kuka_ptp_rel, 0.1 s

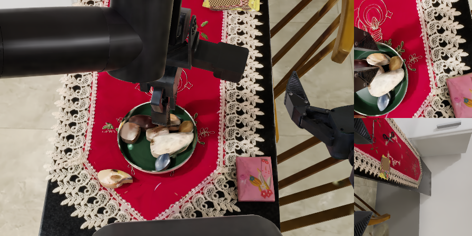R joints 3 -7 -10 -158 -17 74 4, 479 -217 204, 95 15 -25, 15 -99 -2, 103. L joints -110 12 -118 -86 45 47 -54, 493 28 45, 0 0 -100, -97 24 0, 29. Camera 0 -5 879, 50 1 -87, 0 -100 -1

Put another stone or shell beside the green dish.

L: PTP_REL {A1 1.10, A2 0.41, A3 0.96, A4 -0.03, A5 -1.29, A6 0.42, A7 -0.42}
L: GRIP(29.1)
